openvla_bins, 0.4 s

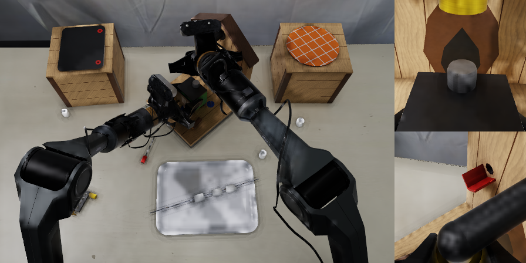R 7 -177 791, -15 -33 93, 98 -19 9, 28. L -22 -99 886, 69 -44 57, 69 64 -34, 64. Camera 852, -1 -45 -89

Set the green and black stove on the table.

128 128 128 128 128 128 51 113 138 118 128 128 128 140
